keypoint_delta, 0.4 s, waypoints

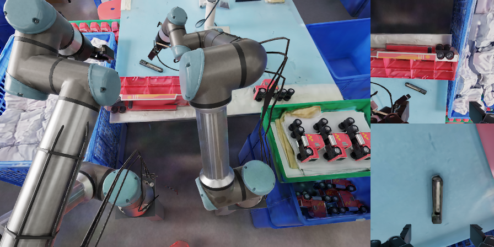R -165 805 849, -43 86 25, -50 0 -87, 87. L -298 516 511, -2 88 48, -100 0 -6, 87. Camera 930, -1 88 47, 100 1 0

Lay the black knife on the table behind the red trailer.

done
